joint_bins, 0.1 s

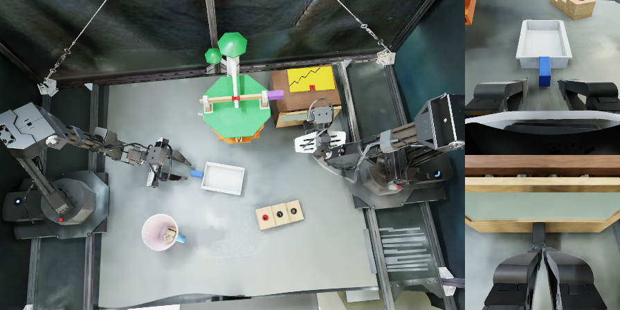R joints -8 -4 65 -68 45 139, 163 -280 29, 65 3 -76, 4 -100 0, 0. L joints 38 18 62 59 -57 -11, 73 126 27, -25 -85 -46, -96 28 1, 38. Camera -184 -12 1019, 28 -1 -96, -9 -100 -1

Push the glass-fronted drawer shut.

126 128 128 127 127 128 0 128 128 128 128 128 128 159
